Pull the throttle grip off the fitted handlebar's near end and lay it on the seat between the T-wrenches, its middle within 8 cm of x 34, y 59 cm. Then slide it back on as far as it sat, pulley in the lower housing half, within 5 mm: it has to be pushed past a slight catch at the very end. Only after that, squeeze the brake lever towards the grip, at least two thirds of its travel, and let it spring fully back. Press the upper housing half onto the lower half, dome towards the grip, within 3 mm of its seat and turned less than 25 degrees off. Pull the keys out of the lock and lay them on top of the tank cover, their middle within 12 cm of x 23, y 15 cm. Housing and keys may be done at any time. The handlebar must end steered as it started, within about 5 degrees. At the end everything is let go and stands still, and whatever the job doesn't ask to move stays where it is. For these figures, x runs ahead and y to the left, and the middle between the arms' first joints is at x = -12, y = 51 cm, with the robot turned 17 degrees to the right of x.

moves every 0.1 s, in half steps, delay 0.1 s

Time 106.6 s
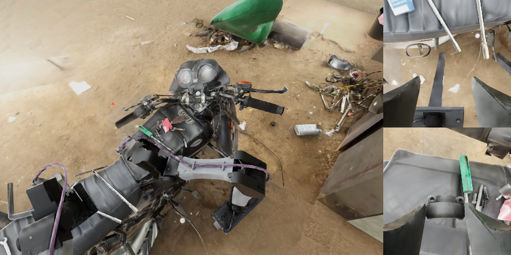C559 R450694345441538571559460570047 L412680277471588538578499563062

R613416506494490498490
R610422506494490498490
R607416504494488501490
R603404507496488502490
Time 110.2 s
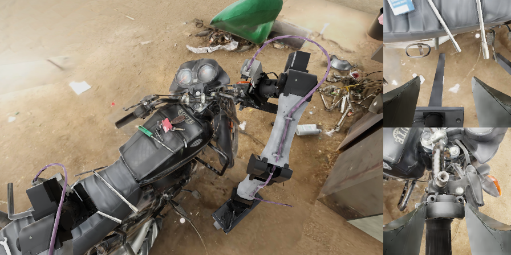C559 R549648376439558554545469584047 L412680277471588538578499563062

R490506494496496507490
R489504491496496507490
R489504491496496507490
R490504494497496505490
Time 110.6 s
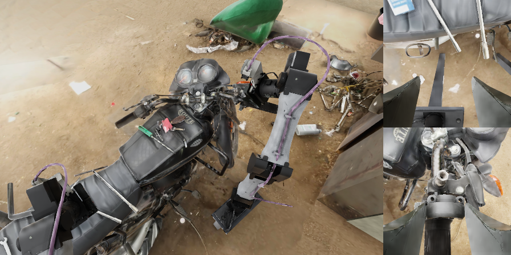C559 R549649377439558554545470584047 L412680277471588538578499563062

R490502494498496506490
R490502494498496506490
R490504494497498505490
R490504494496498507490
R490504494496498507490
R490504494497498505490
R490504494497498505490
R491504492497498505490
R490504494497498505490
R490504494496498507490
R491504492497498505490
R490504494497498505490
R490504494497496505490
R490504494497498505490
R490504494497498505490
R491504492496498507490
R490504494497498505490
R490504494497496505490
R491504492497498505490
R490504494497498505490
R488508490496498507490
R484512488496500507490
R483514486496500507490
R481506481496500507490
R482498476497500505490
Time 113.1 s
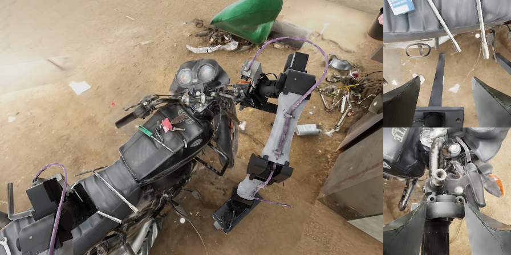C559 R549651378439558554545470584047 L412680277471588538578499563062

R484498478496500507490
R485500479496500507490
R484500480496500507490
R484500480496500507490
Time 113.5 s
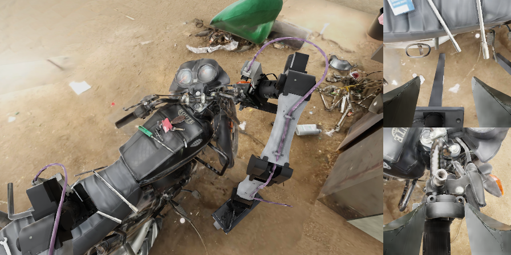C559 R549651377439558554546470584047 L412680277471588538578499563062

R484498480497500505490
R484498480497500505490
R486498481497500505490
R486498481
R486498481
R486498481
R486498481
R486498481
